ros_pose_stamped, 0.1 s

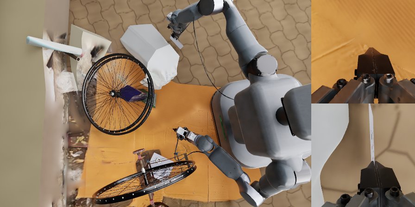R 191 -704 118, -7 -4 -100, -87 -48 8, 1. L 345 -51 83, 49 -42 -76, -65 -76 0, 0. Camera 484 -5 1532, -3 -17 -98, -98 19 0
right_pose: {position: {x: 0.1908, y: -0.7043, z: 0.1182}, orientation: {x: 0.861, y: -0.507, z: -0.023, w: 0.034}}
right_gripper: {position: 0.0015}
left_pose: {position: {x: 0.3451, y: -0.0505, z: 0.0833}, orientation: {x: 0.881, y: -0.323, z: 0.325, w: 0.120}}
left_gripper: {position: 0.0000}

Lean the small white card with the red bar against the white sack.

right_pose: {position: {x: 0.1930, y: -0.7023, z: 0.1170}, orientation: {x: 0.861, y: -0.507, z: -0.022, w: 0.032}}
right_gripper: {position: 0.0000}
left_pose: {position: {x: 0.3454, y: -0.0503, z: 0.0834}, orientation: {x: 0.880, y: -0.324, z: 0.325, w: 0.120}}
